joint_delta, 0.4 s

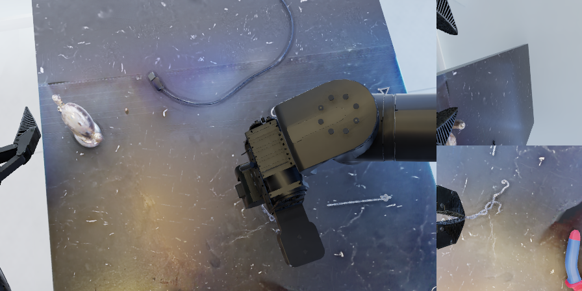R joints -91 -33 107 -104 18 -24 69, 368 -58 48, 1 0 -100, -16 99 -1, 2. L joints -6 8 20 -109 -4 36 -40, 588 328 117, 92 -27 -29, -29 -96 0, 95. Camera 206 40 899, 30 -5 -95, -17 -99 0

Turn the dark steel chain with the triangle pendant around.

R546488458482462675545498
